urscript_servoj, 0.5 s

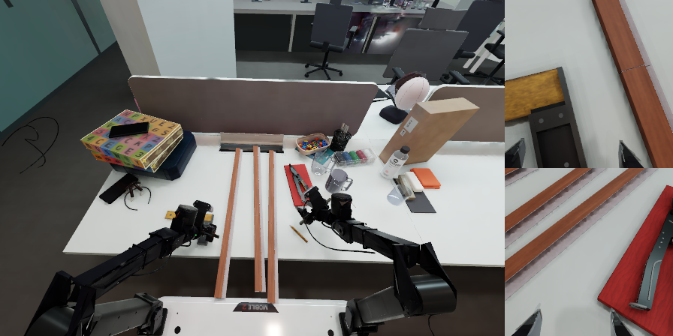R joints 5 88 37 15 -28 -21, 379 -189 84, 65 53 -54, 63 -77 0, 44. L joints -21 73 32 -8 2 -1, 297 185 58, 57 -25 -78, -35 -94 5, 57. Camera -59 14 813, 66 0 -76, 2 -100 2
servoj([0.0806, 1.5361, 0.6399, 0.2660, -0.4929, -0.3602]) # right
rq_move(128) # right
servoj([-0.3616, 1.2801, 0.5531, -0.1449, 0.0269, -0.0089]) # left
rq_move(90) # left

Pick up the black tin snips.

servoj([0.1078, 1.7353, 0.9719, 0.1006, -0.3169, -0.2518]) # right
rq_move(93) # right
servoj([-0.2282, 1.3945, 0.6249, -0.0969, 0.3123, 0.2891]) # left
rq_move(87) # left
